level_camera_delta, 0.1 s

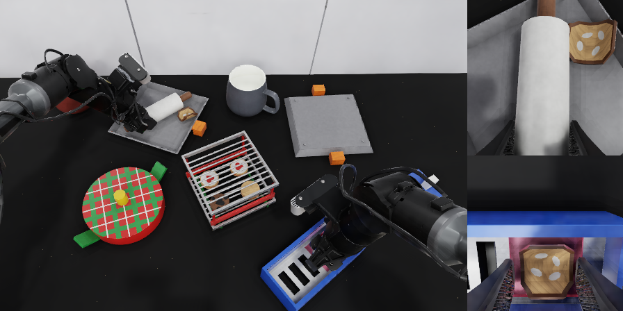R 163 597 211, -9 99 10, 78 1 62, 44. L -190 599 501, 39 86 32, 63 0 -78, 38. Camera 628, 0 83 56, 100 0 0

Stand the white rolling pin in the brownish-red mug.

R500500500500500500501 L500489499500500500488
